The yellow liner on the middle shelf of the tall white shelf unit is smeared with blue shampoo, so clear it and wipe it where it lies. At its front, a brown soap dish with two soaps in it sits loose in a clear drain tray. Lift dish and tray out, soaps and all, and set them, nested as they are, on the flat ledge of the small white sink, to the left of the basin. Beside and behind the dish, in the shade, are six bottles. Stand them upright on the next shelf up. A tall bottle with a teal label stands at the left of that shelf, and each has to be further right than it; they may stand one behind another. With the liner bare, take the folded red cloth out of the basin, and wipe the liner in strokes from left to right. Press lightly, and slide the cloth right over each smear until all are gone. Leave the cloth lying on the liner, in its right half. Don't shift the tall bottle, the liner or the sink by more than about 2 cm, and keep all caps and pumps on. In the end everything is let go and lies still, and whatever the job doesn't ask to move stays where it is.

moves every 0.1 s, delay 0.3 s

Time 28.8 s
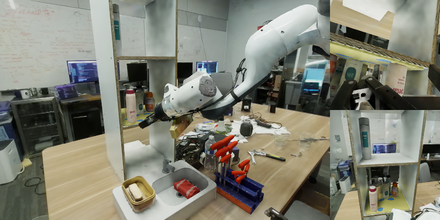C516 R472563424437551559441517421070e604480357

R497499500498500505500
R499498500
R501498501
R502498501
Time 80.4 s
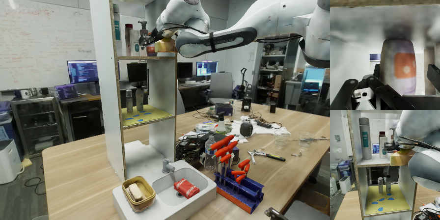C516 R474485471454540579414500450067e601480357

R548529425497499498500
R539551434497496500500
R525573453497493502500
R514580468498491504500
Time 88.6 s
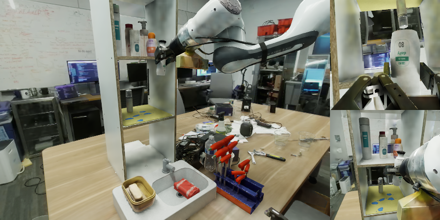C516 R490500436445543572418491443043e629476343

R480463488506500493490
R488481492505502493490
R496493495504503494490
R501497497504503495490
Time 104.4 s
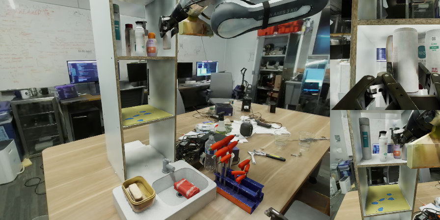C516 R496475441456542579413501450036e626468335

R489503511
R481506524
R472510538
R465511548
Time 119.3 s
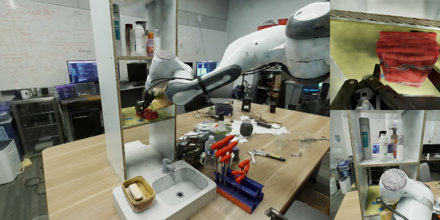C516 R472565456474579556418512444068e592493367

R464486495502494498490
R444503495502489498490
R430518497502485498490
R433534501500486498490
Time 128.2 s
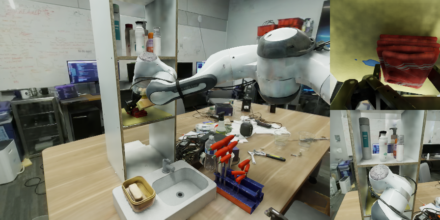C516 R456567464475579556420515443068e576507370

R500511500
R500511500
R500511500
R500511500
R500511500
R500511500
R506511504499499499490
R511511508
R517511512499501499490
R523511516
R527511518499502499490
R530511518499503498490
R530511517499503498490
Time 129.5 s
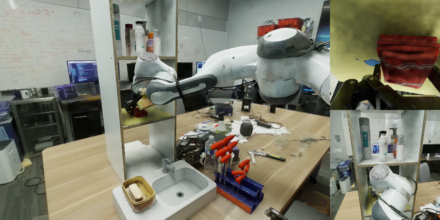C516 R457567465476579556419515443068e576507371

R530511516498503498490
R530511515498503498490
R531511515498503498490
R531510514498503498490
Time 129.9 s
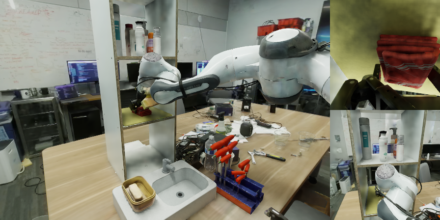C516 R462567469477579557418515446068e578507371

R531509514498503499490
R530505513499503499490
R529501512
R523501507
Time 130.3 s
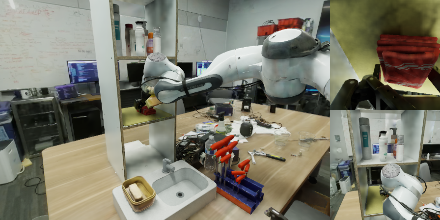C516 R468567474480579558416515449068e581507372

R516501503
R511502499
R508502497
R508502497
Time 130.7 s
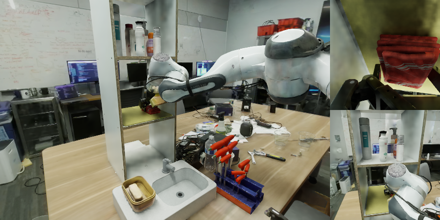C516 R474567478481579558414515451068e583507372

R508502497
R508502497
R508502497
R507502497
R507502497
R507502497
R507502497
R507502497
R504500499499499499514
R500499500499499499514
R500499500499499499514
R499497500500499499508
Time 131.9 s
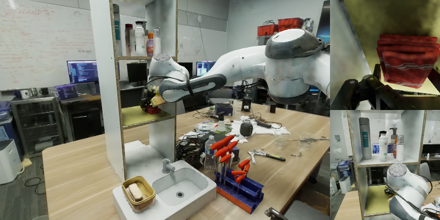C516 R475567478482579558414515452068e583507372

R500482492502499501500
R502470484504499502500
R510464471506503505500
R520460460508507507500
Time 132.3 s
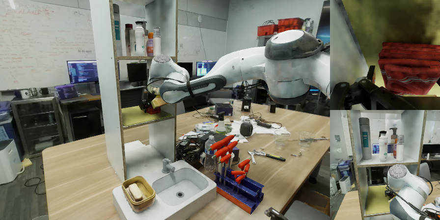C516 R476569478483580557414516452081e584507372

R533462446510512510500
R544468434511515511500
R550473424510511511500
R553476419508507509500
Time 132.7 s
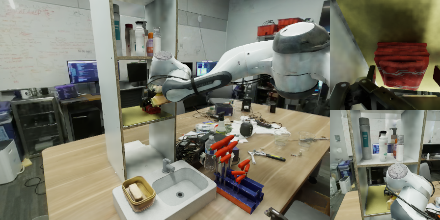C516 R477564472482578560410512457081e590501370

R549479426506503507500
R543481435505501505500
R529486455505500502500
R515489472505499500500
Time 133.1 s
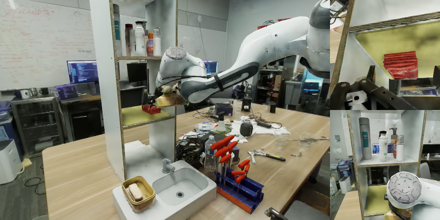C516 R488557454479572566405501469081e605487362

R504490485504499500500
R497488491504499500500
R495486495504498501500
R496485496504498501500
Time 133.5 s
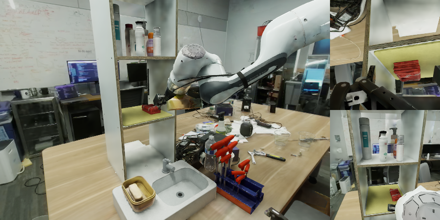C516 R497556443479571567404499471081e614477353

R497486497504499500500
R500490498504499499500
R501494499
R501497500
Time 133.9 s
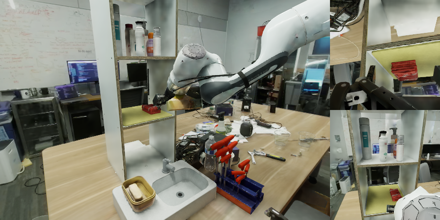C516 R496555441478570568405499470081e614476351

hold
hold
hold
hold
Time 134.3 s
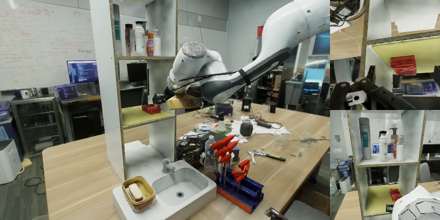C516 R496553440478568570405501469081e612473348

hold
R498501500
R499501500
R499501500
R499501500
R499501500
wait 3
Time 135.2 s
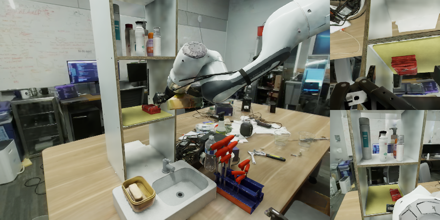C516 R497552440478568570405501470081e612472348

hold
hold
hold
hold
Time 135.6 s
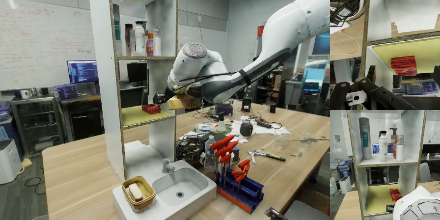C516 R497553440478568570405500469081e612473349

hold
hold
hold
hold
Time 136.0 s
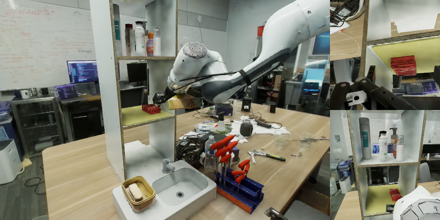C516 R496553440478568570405500469081e612473349

done
